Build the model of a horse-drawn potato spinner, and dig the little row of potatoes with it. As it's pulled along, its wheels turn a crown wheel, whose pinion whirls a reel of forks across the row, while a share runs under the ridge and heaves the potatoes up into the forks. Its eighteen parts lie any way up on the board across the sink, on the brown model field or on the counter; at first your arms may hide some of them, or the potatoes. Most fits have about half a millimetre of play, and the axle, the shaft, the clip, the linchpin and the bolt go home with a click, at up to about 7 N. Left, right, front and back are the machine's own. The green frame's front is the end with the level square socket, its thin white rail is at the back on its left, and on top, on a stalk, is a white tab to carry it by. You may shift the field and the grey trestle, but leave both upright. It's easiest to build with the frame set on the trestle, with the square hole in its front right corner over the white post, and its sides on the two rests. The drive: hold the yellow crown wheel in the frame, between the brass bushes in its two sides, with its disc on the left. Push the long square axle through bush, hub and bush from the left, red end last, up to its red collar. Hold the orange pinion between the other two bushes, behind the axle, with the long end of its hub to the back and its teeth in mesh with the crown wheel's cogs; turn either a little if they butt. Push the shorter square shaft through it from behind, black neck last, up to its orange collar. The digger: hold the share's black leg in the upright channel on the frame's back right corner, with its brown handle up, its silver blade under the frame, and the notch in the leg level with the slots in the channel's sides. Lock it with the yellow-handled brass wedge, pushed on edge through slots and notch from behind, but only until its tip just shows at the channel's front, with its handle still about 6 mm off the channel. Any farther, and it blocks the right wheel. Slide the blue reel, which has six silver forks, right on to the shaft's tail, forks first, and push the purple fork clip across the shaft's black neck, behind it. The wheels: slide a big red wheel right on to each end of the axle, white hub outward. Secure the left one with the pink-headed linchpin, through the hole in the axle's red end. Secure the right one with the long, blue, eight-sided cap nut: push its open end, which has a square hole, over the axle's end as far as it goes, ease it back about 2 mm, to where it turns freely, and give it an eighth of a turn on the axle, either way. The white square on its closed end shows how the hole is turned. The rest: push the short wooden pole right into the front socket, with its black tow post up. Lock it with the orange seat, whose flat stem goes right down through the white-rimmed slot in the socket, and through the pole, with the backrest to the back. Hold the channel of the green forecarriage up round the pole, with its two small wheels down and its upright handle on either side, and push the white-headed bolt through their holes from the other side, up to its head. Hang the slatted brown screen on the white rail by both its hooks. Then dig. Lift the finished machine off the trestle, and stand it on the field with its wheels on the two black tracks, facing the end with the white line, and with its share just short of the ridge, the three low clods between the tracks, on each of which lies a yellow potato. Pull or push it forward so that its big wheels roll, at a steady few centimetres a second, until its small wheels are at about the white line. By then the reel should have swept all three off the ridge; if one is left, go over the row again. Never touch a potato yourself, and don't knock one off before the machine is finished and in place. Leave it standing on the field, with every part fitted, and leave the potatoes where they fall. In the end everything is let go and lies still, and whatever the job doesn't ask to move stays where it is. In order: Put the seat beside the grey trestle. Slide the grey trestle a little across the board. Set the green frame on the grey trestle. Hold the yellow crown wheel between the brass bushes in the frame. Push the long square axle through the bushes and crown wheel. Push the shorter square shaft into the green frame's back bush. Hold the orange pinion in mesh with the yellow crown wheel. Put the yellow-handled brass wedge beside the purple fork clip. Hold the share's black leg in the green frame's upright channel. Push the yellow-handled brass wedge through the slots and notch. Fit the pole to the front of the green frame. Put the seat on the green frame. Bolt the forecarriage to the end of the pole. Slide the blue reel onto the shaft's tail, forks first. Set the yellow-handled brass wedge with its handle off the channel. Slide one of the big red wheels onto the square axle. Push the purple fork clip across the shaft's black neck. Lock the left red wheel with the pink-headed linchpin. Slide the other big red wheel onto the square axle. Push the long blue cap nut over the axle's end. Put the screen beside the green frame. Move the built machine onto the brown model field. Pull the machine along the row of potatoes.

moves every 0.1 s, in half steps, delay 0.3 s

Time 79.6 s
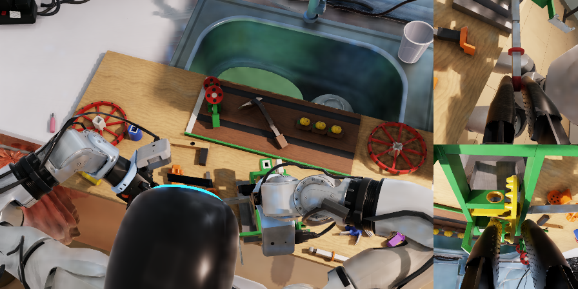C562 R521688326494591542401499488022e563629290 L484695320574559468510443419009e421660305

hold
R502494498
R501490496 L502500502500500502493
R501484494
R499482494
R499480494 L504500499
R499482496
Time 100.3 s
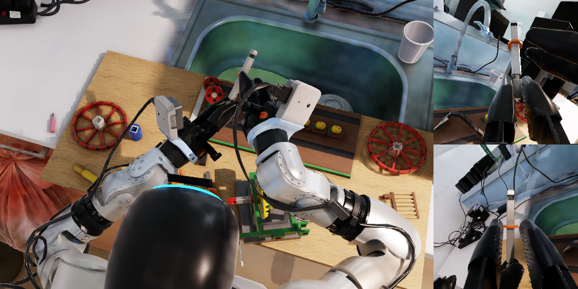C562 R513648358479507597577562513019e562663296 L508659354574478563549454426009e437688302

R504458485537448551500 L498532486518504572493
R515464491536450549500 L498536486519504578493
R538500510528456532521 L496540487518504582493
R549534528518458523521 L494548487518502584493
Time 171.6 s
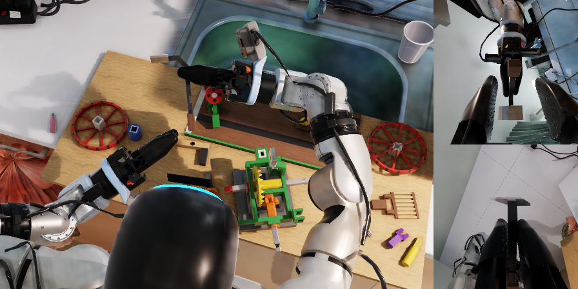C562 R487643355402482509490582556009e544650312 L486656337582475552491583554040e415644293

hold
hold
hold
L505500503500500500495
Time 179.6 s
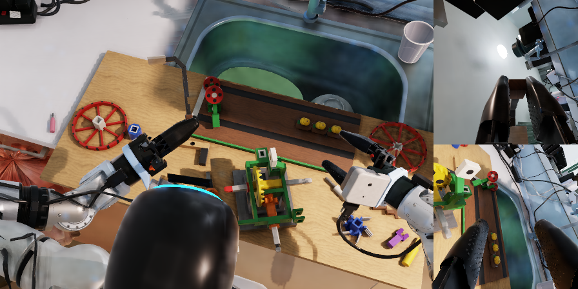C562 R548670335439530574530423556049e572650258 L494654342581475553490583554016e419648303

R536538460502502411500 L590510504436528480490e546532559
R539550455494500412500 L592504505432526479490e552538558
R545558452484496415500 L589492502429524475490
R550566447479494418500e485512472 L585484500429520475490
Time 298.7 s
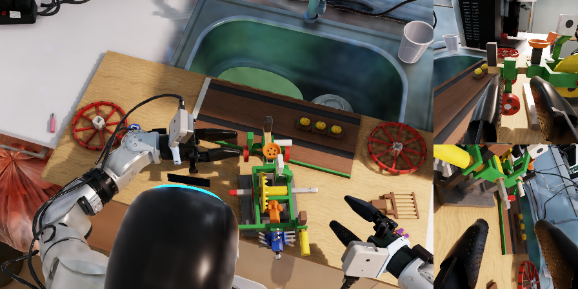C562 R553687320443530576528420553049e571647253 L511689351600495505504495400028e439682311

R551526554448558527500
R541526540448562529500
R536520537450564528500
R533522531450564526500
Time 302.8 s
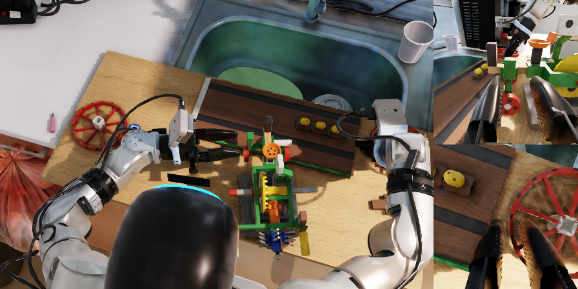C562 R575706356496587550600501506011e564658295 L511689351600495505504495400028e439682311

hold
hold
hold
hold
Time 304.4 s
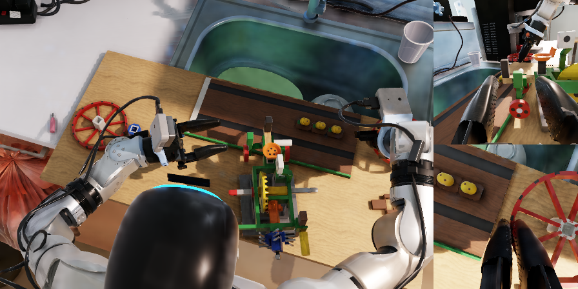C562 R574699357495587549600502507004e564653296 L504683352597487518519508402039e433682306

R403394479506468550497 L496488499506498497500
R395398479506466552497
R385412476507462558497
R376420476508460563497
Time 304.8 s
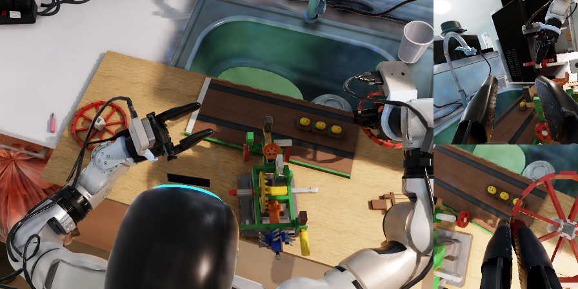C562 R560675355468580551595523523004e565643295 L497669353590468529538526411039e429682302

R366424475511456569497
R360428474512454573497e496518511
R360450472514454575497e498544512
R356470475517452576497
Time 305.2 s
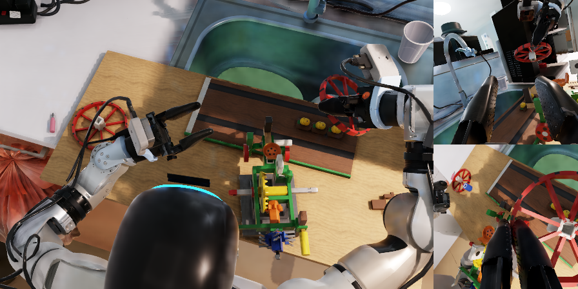C562 R540660352433561543574551543004e564641296 L496669353590468529538526411039e429682302

R360490474516454574497
R372490476520458570497
R425486486516476546497
R473480496512492524497
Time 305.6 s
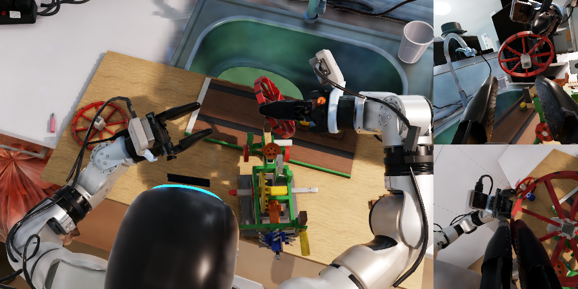C562 R515657347405524521532573561004e562649299 L496669353590468529538526411039e429682302

R500482502508500509497
R500486500503500508497
R502488500
R500488500
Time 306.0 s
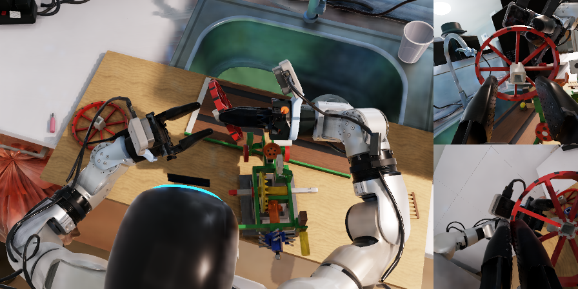C562 R502657345400501509506573568004e558659302 L496669353590468529538526411039e429682302

R500490498
R500492498
hold
hold
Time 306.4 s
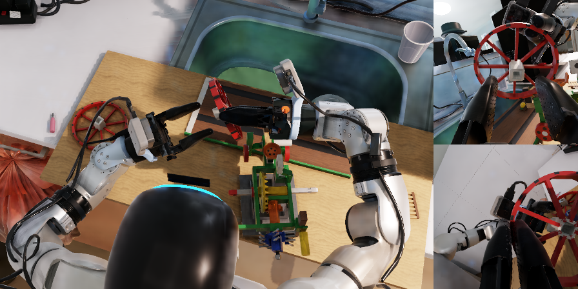C562 R502656345400499509505573569004e558659302 L496669353590468529538526411039e429682302

hold
hold
L504500501500498502487
L511498502500498502487
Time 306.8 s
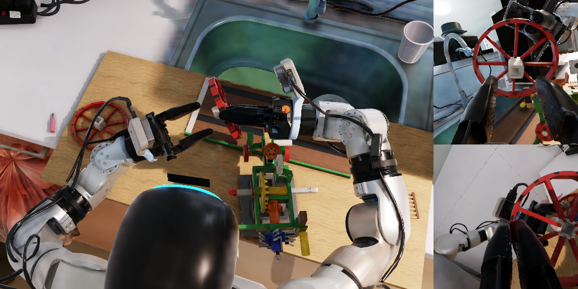C562 R502655345400497509504572569004e558659301 L496669353590468529538526411039e429682302

L521494505500500502493
L530492507
L525496504
L521498505
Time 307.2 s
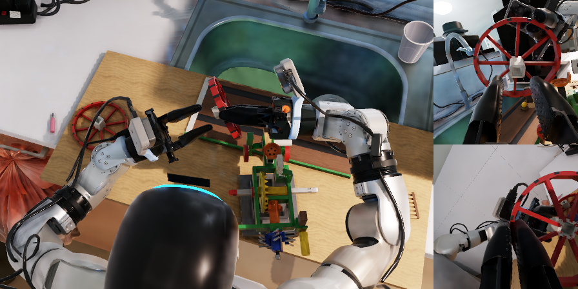C562 R502655345400497509504572569004e558659301 L497669353590468530539527412028e430682302

L521498505
L523494504
L519498503
L517498503
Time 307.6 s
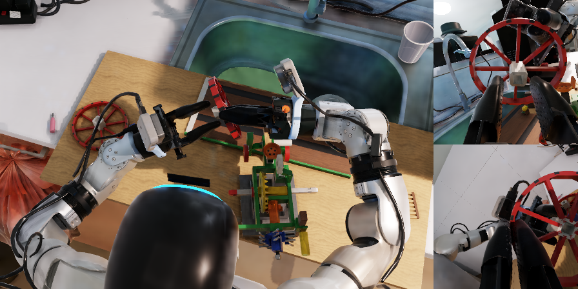C562 R502655345400497509504572569004e558659301 L501667354590468529538527412028e431682304

L519496503
L519494505
L517496503
L511500502500500500473
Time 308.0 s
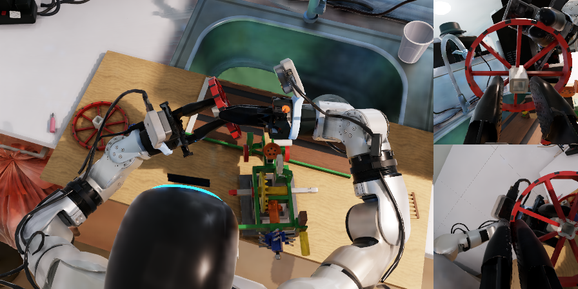C562 R502655345400497509504572569004e558659301 L503667355590468529538527412028e433682305

L506500499500500500473
L504498501500498500484
L504498501500498500484
L504498501500500500484
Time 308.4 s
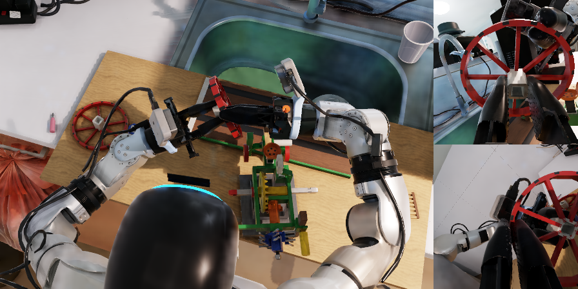C562 R503655345400498509505572569004e558659301 L505666355590469529538527411018e434682306

hold
hold
hold
hold
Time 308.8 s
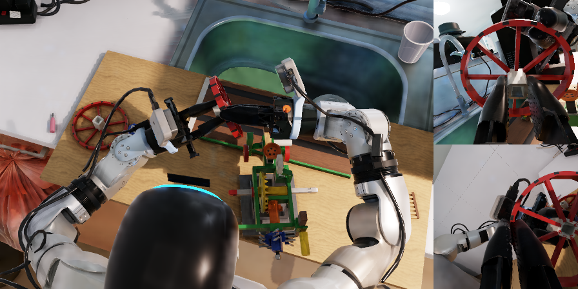C562 R503655345400498509505572569004e558659301 L505666355590469529538527412018e434682307

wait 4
R498502498500498498514
R498502498500498498512
R498502500500500498507
R500502502
hold
L500496498
R510500500 L498496498
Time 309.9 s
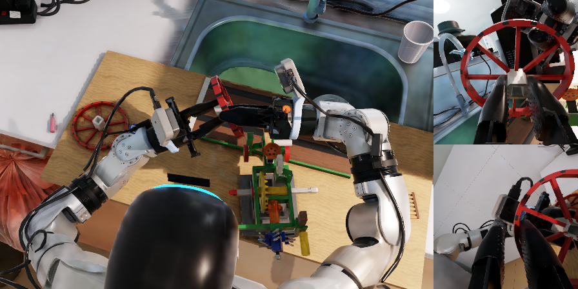C562 R502655345400497508504572569015e558659301 L506667356591470530538527412018e434682307

R520500501
R544502497
R562506496500504500500
R580514491502520498500 L489506494503500504490
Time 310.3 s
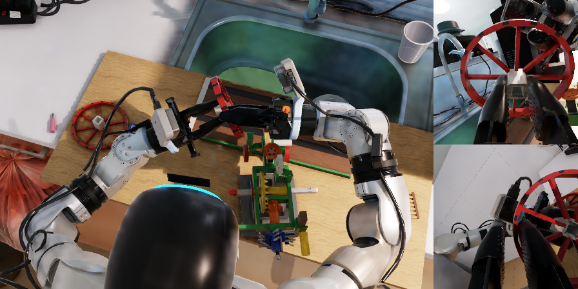C562 R503655345400498509504572569015e559659301 L506666355591469529538527412018e434682307

R589524487501534496500 L479512485504498510490
R600528480505552493500 L460530466506502523490
R603524475511564492500 L449542450507506533490
R607522472513574490500 L452554431499516541490
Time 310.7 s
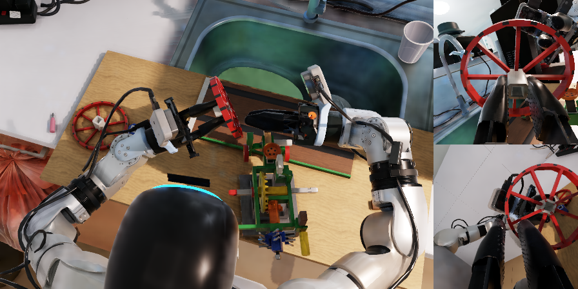C562 R515658343401500516511573567015e563658294 L505667355591470529538528412018e433681306

R608510476518576489500 L465558421488524540490
R608504480518576487500e492522376 L491568418474528529490
R613502482520576485500e476538392 L513578421462530518490
R612502465511578480530 L532584426461526506490
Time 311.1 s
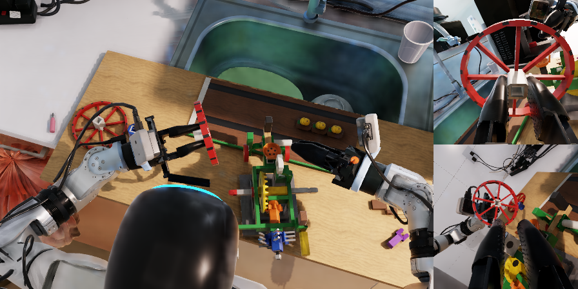C562 R535670338416508554542573554015e571662271 L496675345597490524526536411018e423676300

R607510448498578476530 L541584430461522498490
R585506427486574478517 L529560455475512498490
R573500413479570481500 L509536480488504502490
R557512416470564477500 L499518492
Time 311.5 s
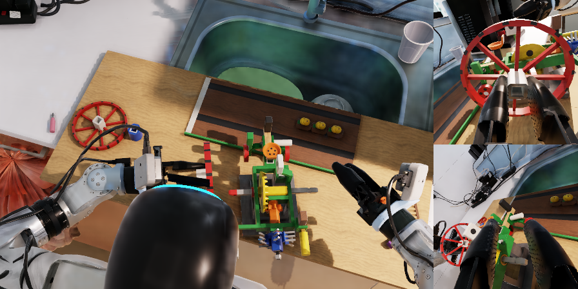C562 R553676331451512586567568529035e567666249 L499686332600500507507520402018e421675297

R549524427463558472500e445482438 L499512494
R536548447454550465500 L499512496
R529566457447546462500 L497510496
R524582464441544461500 L497508496
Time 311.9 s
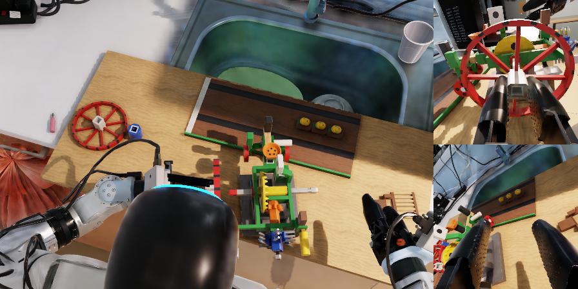C562 R565680317493531595579560486044e557664232 L502691328600500504504514401018e423679296

R524590462439544461500 L499504496
R520586462439540463500
R520584458442538465500
R513560466460524478500
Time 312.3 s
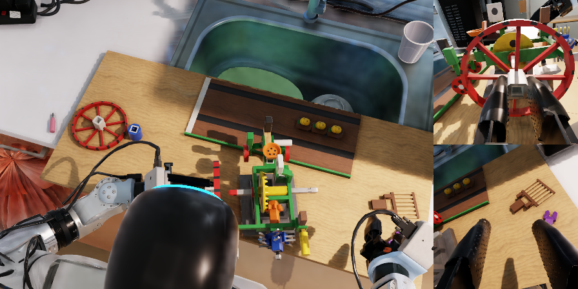C562 R570690311527555579580533450044e555665231 L502692328600500504504513401018e423679296

R506536473478512489500
R505518479489506496500
R504508485493502497500e505486495
R504506487494502499500e505486495
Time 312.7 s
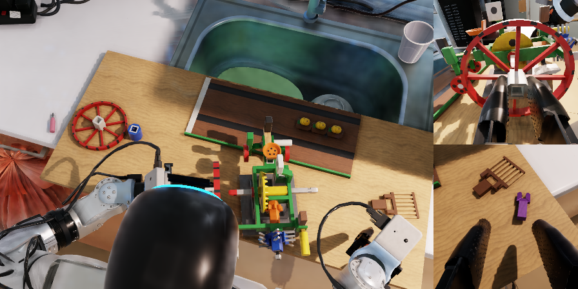C562 R572701308549566557573504432044e559670238 L501692328600500504504512401018e423679295

R502506489
R501506494
R501504494
R501502496
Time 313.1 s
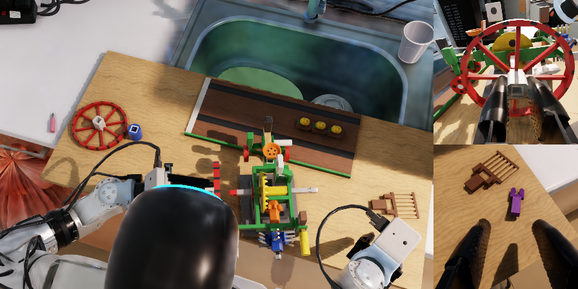C562 R573702307551567554572501431044e559669238 L502692328600500504504513401018e423679295

hold
hold
hold
L506502501498500500490
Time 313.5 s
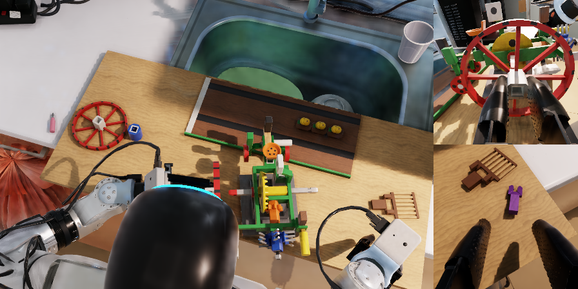C562 R573703306551568553572500430044e559669238 L501692328600500504504513401018e423679295

L512502500496500501490
L510502500
L512498500
L516496501
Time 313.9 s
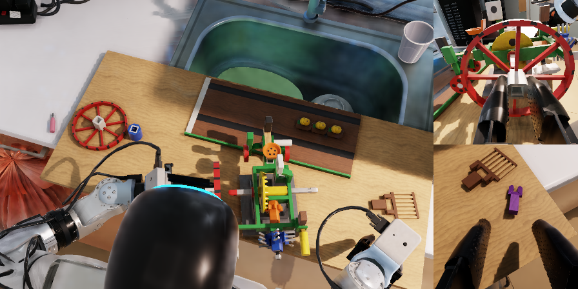C562 R573703306551568553572500430044e560669238 L502693328600501504504512401018e423679296

L514496500
L508498499
L504498499
L504496499
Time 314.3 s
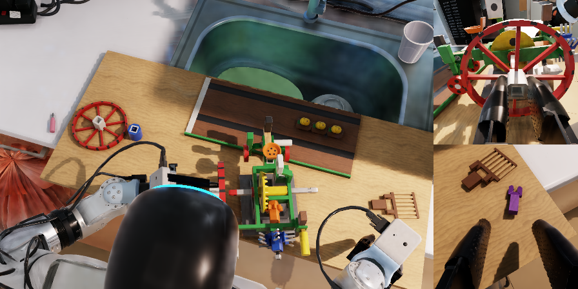C562 R573702306551568553572500430044e560669238 L504693328600501504504511401018e424680296

L504496501
L504496499
hold
hold
hold
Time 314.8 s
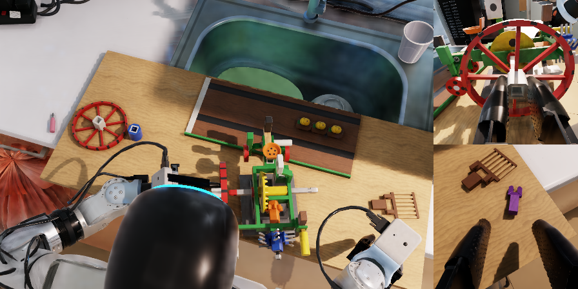C562 R573702306551567553572500430044e560669238 L504693328600501504504511401018e424680297

hold
L502500502
L504500501
L504500501
L504502501
L504502501
L504500501
L506500501
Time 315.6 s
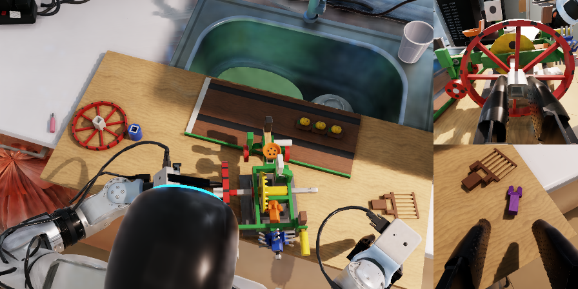C562 R573702306551567553572500430044e560669238 L505693328600501504504511401018e425681297

L508500501
L510502500
L512502500
L514500500
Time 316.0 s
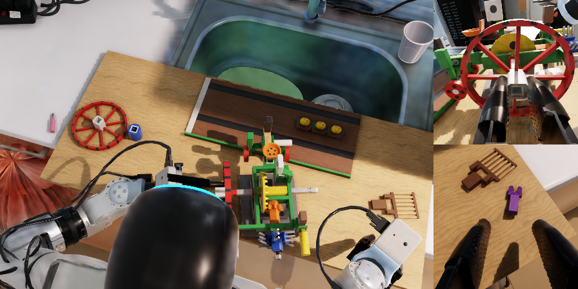C562 R573702306551567553572500430044e560669238 L506693328600501504504511401018e425681297

L510500500
L512500500
L514500500
L514500500
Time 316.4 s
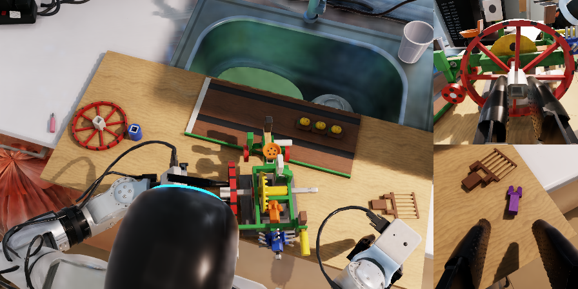C562 R573702306551567553572500430044e560669238 L508693328600501504504511401018e427682298

L512500500
L514500500
L512500500
L514500500
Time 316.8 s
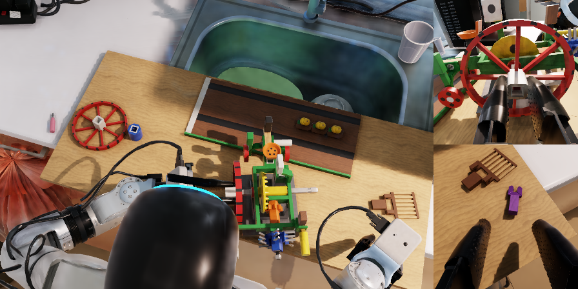C562 R573702306551567553572500430044e560669238 L510693328600501504504511401018e428682299

L514500500
L514500500
L514500500
L516498499
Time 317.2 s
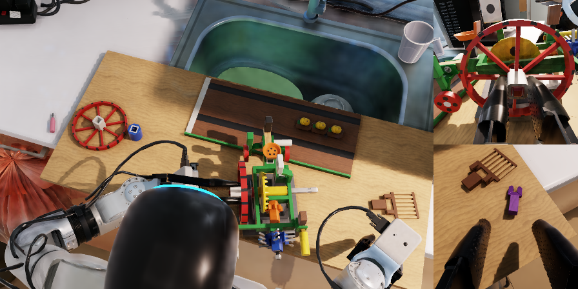C562 R573702306551567553572500430044e560669238 L513693328600501504504511401018e429683300

L512498500
L506498499
L502498500
hold
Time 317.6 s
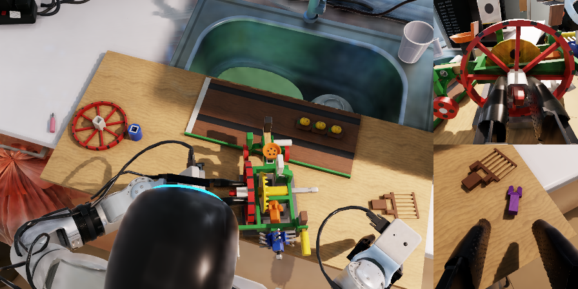C562 R573702306551567553572500430044e560669238 L515693328600501504504511401018e431684301

hold
R502504502502504498487 L502500500514500500490
R507508505504508497487 L502500500529500501490
R514516510507514495493 L500500500541500501490
R520520513507520493500 L500500500543500501490
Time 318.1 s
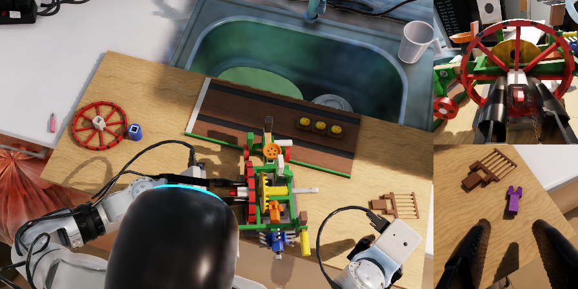C562 R573702306552568553571500430042e559669238 L516693328600501504504511401018e431684301

R513516508505514495500 L500498500529500501490
R511516508501508496500 L500498500526500500490
R511516508502506498500 L502500500524500500490
R512516512502506498500 L500500500526500500490
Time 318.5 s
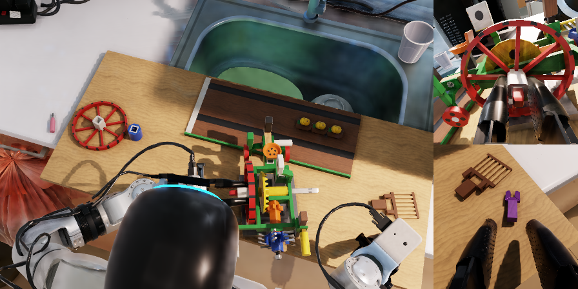C562 R576705308558564551565502424032e558674240 L516693328600501505504532405018e431684301

R507512507 L500500500518500501490
R506510509 L500500500518500501490
R506510509 L502500498520500501490
R506510511 L502498498522500500490
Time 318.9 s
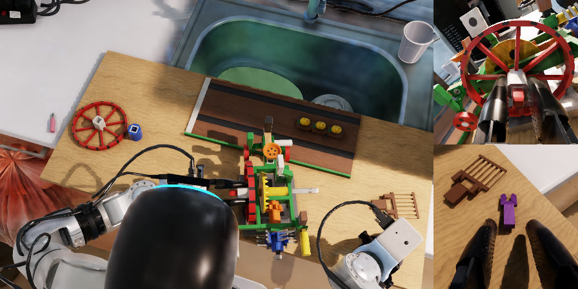C562 R578707309561563548562501421032e557676242 L516693328600501505504544410018e431685301

R506508511 L500500498520500501490
R502504510502500500468 L500500498529502501490
R499502506502500500468 L500498498536502500490
R497500505502498500483 L502500498543502501490
